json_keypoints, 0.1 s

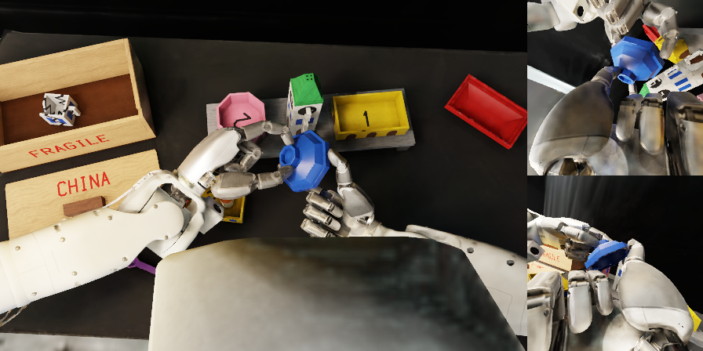R 386 -13 148, 46 67 59, 3 -67 74, 92, tips -69 -37 200, -70 -147 200, -28 -75 100, -8 -78 93, 10 -86 82. L 397 14 168, 6 -97 -22, 100 6 3, 30, tips -47 77 195, -47 117 196, -26 77 97, -6 79 93, 13 86 84. Camera 175 37 783, 30 2 -96, 6 -100 0
{"right": {"points": [331.1, -93.4, 77.2, 384.3, 24.5, 106.0, 387.8, -50.8, 189.1], "thumb": [-68.6, -36.9, 200.1], "index": [-70.0, -147.0, 200.3], "middle": [-28.3, -74.8, 99.6], "ring": [-8.3, -77.8, 93.4], "little": [9.9, -85.7, 81.7]}, "left": {"points": [389.6, 130.5, 194.8, 421.9, 15.2, 169.0, 372.1, 12.3, 167.8], "thumb": [-47.4, 76.6, 195.2], "index": [-46.5, 117.2, 196.3], "middle": [-26.0, 77.3, 97.3], "ring": [-5.5, 79.4, 93.1], "little": [13.1, 86.3, 83.9]}}

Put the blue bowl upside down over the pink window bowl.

{"right": {"points": [328.3, -97.5, 73.3, 381.4, 21.3, 101.1, 385.0, -55.9, 186.3], "thumb": [-68.5, -37.2, 200.2]}, "left": {"points": [389.7, 130.8, 194.6, 407.1, 14.6, 168.3, 387.2, 13.4, 167.9], "index": [-46.5, 117.1, 196.3]}}
